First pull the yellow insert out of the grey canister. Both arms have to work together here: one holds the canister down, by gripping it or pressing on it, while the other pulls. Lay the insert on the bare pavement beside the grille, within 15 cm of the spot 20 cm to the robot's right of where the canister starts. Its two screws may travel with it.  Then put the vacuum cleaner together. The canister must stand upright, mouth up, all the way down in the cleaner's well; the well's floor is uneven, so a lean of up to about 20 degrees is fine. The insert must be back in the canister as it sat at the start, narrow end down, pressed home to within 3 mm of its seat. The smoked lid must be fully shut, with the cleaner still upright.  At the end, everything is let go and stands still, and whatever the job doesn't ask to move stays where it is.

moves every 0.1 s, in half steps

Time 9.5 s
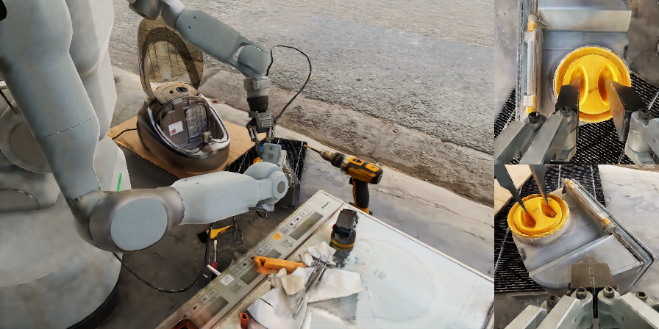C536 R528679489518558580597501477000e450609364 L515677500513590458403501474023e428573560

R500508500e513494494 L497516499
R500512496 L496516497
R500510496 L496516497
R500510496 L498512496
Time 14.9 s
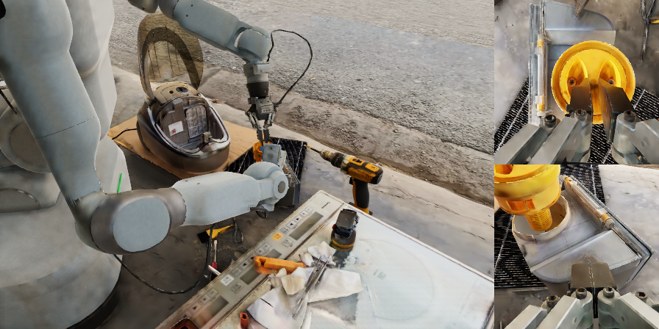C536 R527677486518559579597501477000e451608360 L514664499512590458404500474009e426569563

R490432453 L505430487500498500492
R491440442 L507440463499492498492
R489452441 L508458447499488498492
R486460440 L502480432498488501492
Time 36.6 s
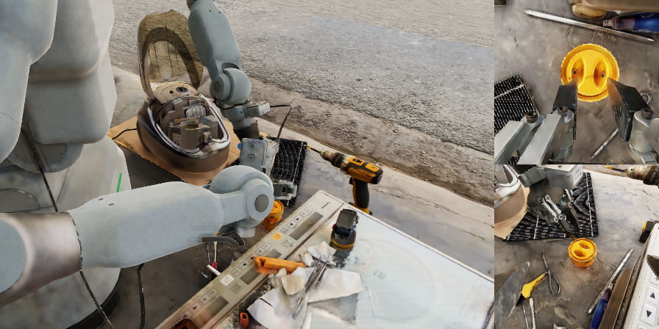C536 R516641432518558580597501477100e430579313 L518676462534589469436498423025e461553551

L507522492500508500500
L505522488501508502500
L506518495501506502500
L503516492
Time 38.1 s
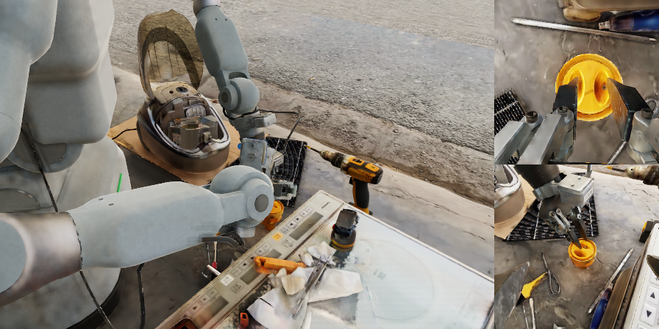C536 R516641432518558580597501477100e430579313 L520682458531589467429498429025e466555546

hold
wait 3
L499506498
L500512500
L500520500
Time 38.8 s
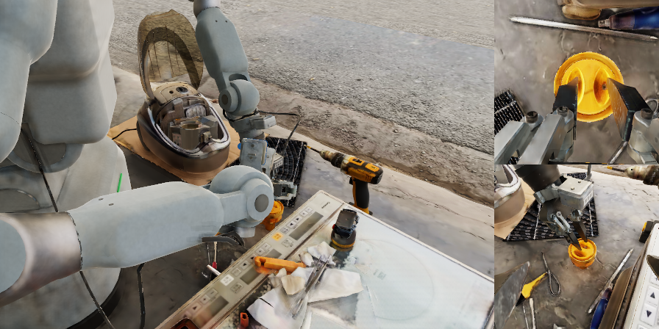C536 R516641432518558580597501477100e430579313 L520684458531589467429498430025e466556545

L503522501
L503518501
L503510501
L500510500
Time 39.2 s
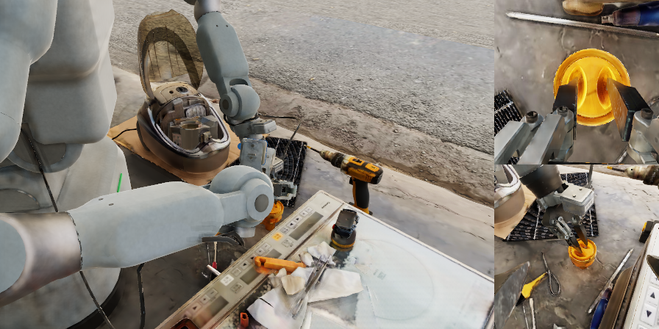C536 R516641432518558580597501477100e430579313 L521687458531589467429498430025e466558543

L500514500
L500516500
L501514502
L500508500499500498475
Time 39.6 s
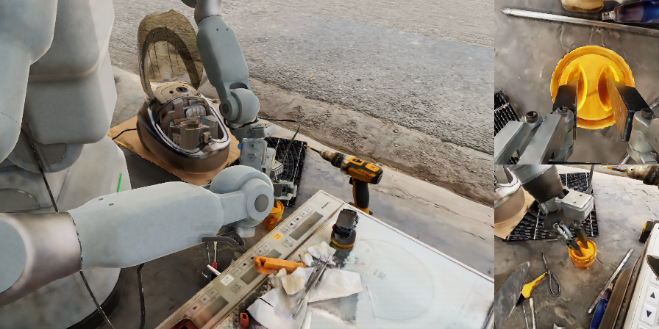C536 R516641432518558580597501477100e430579313 L521689458531589467429498430025e467559543

L500502500499498498475
L500500500500498500485
L500500500500500500492
L501500502500500500492
L501500502500500500492
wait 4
L499486503
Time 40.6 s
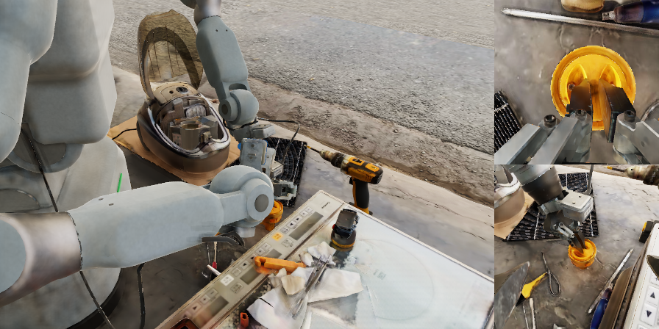C536 R516641432518558580597501477100e430579313 L520690458531589467429499429009e466559543

L499472503500498500492
L490450516498490501492
L481434525496484500492
L468434538494478501492
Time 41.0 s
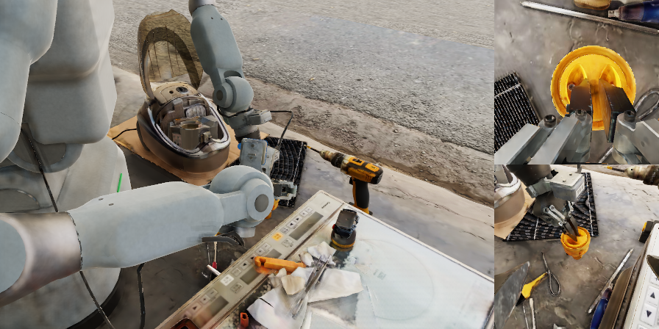C536 R516641432518558580597501477100e430579313 L518682463533589469434498425009e462555549

L457440544494474501492
L454446547495472503492e423486560
L457450544493474504492e422488554
L459452543492474502492
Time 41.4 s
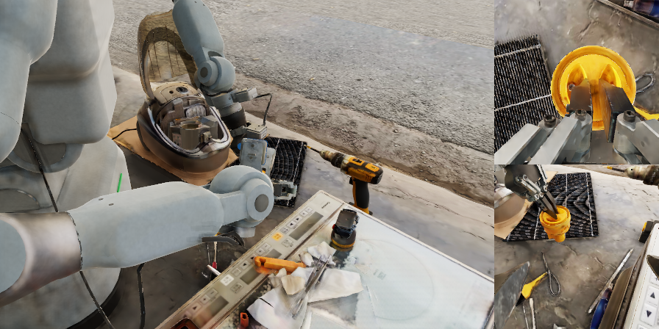C536 R516641432518558580597501477100e430579313 L510671476537589474453494412009e446550562

L458454545494472501492
L455454544494472501492
L457454544495474503492
L458454545495474503492
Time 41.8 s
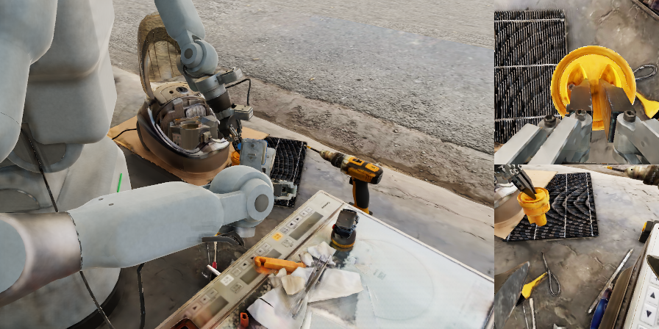C536 R516641432518558580597501477100e430579313 L501663487541589479472490405009e431545570

L460452546494474501492e414474529
L461452548494474501492e410474524
L459454547494472501492
L459452547494472501492
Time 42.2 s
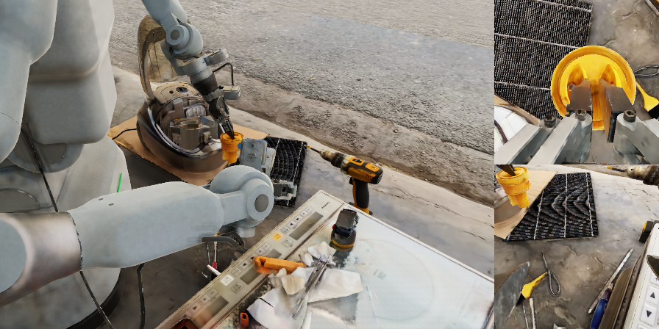C536 R516641432518558580597501477100e430579313 L493654498543589484492486401009e414539574

L459454547495474503492
L461454548496474502492
L464450549496472500492
L464456549494474501492
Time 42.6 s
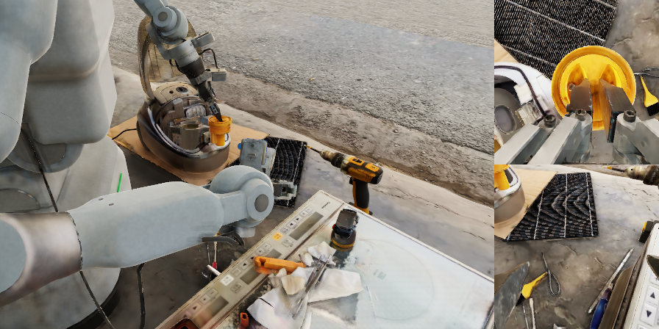C536 R516641432518558580597501477100e430579313 L484645510544589490512483402009e397532575

L464460549496474500492
L482474527497486499492
L480480528497486499492
L470480544496480500492
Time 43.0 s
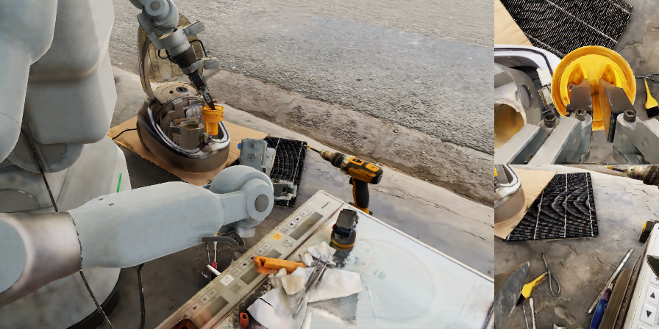C536 R516641432518558580597501477100e430579313 L479641518545589494525481405009e384526573

L458484556496476502492
L458490554496478502492
L458496554496480502492
L455502558498480501492e460456477
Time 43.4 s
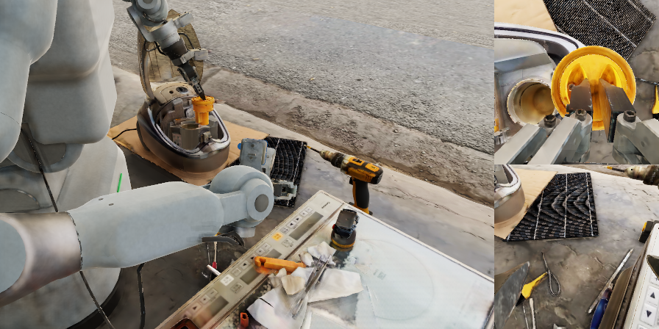C536 R516641432518558580597501477100e430579313 L471639530545589498539478411009e371519568

L454504561498478501492e467456478
L451506560497478504492
L456510560497480504492
L458514554496480502492
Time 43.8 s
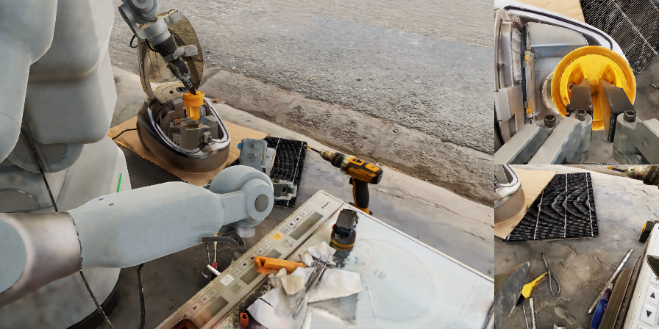C536 R516641432518558580597501477100e430579313 L462640542543590502552477418009e365512564

L473510536498488501492
L485526514501494502492
L494536501500496500492
L490536498
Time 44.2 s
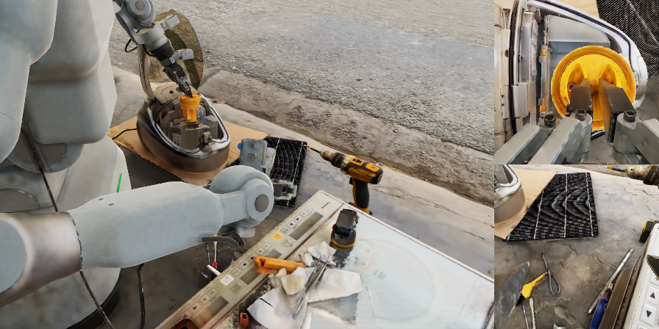C536 R516641432518558580597501477100e430579313 L459645545543590504557477421009e366512564

L495530498
L497526495
L499522494
L499518494
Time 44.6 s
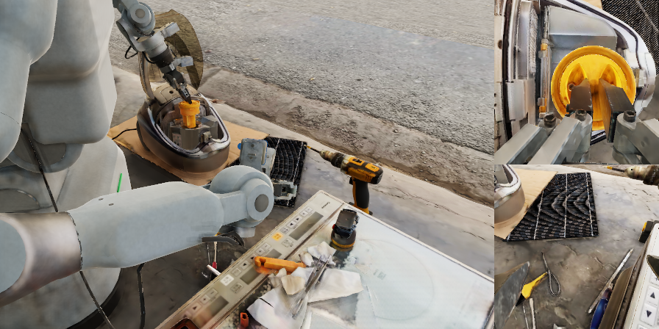C536 R516641432518558580597501477100e430579313 L458650544543590504557477421009e370515566

L500514496
L500514496
L500514496
L500514496
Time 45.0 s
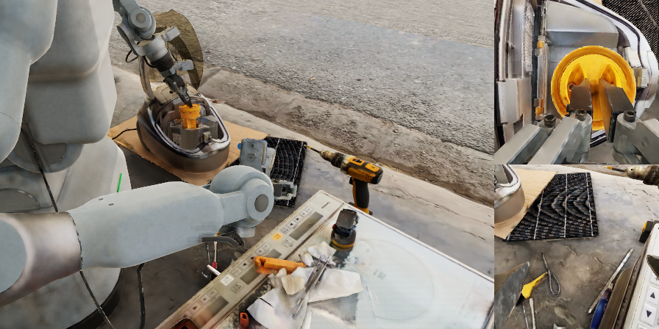C536 R516641432518558580597501477100e430579313 L459653544543590504557477421009e372516568

L499508498
hold
hold
hold
L501504497
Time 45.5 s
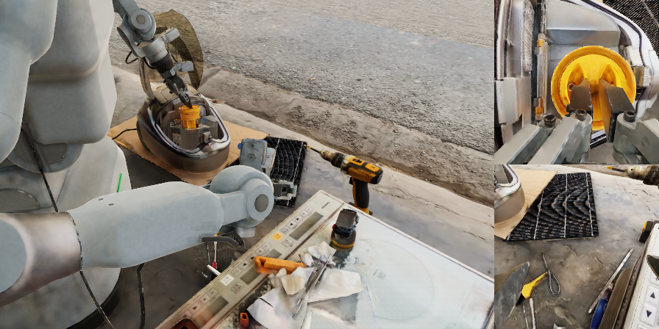C536 R516641432518558580597501477100e430579313 L459654543543590504557477421009e373517568

L501508497
L499512498
L499514498
L498516496
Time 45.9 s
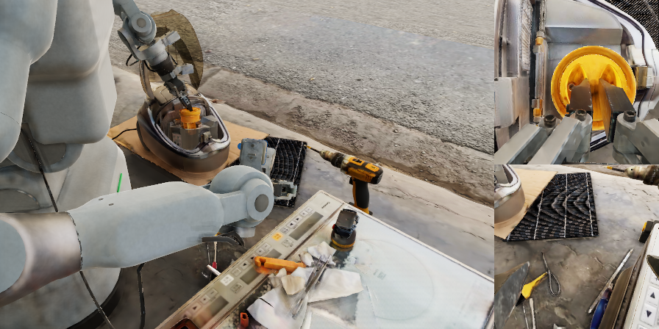C536 R516641432518558580597501477100e430579313 L459656543543590504557477421009e375518569

L500516496
L498516496
L500512496
L498512496
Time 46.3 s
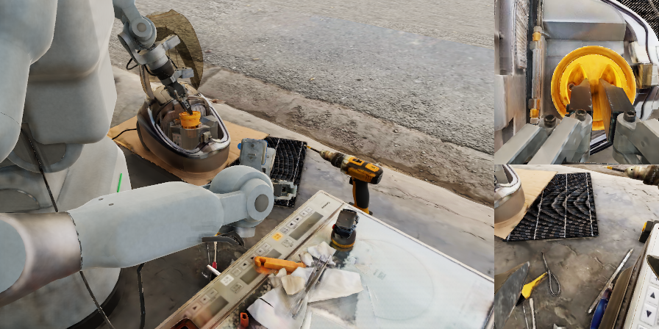C536 R516641432518558580597501477100e430579313 L459659542543590504557477421009e378520571

L500514496
L498514496
L500514496
L500514496
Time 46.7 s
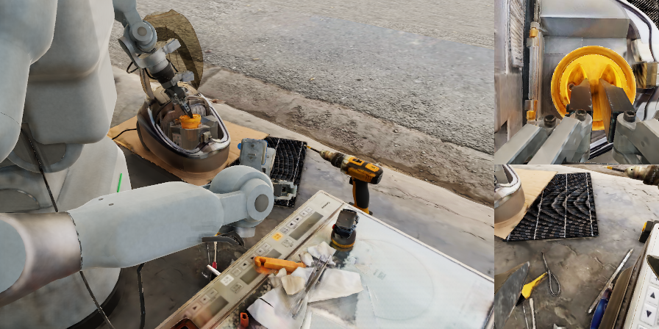C536 R516641432518558580597501477100e430579313 L459662542543590504557477421009e381522572

L500512496
L498512496
L500514496
L500514496
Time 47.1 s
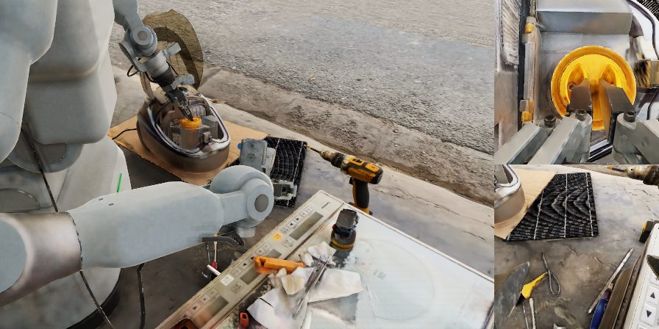C536 R516641432518558580597501477100e430579313 L459664541543590504557477421009e384523572

L498514496
L499514498
L497510499
L495510504
